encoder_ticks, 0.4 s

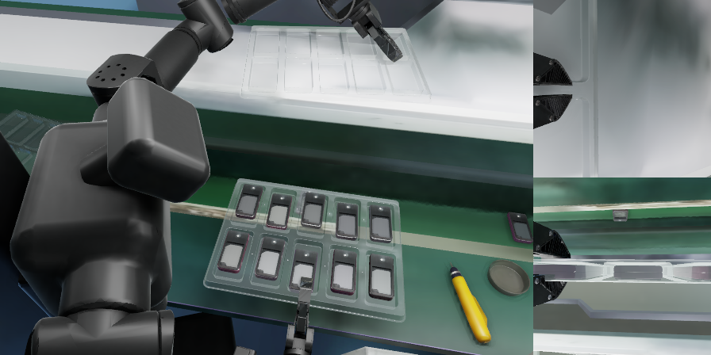R joints 11 -27 10 -101 80 -53 -15, 313 7 199, 34 94 -2, 1 1 100, 19. L joints -100 60 -64 -70 69 74 -15, 639 452 486, 69 -15 -71, -22 -98 0, 12. Camera 159 -400 1016, 11 67 -73, 99 -17 -1
2175,1739,2167,896,2957,1441,1872,19,915,2730,1315,1247,2831,2891,1874,12

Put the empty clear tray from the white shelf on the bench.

2184,1681,2102,718,2681,1468,2123,0,850,2689,1278,1300,2756,2911,1781,0
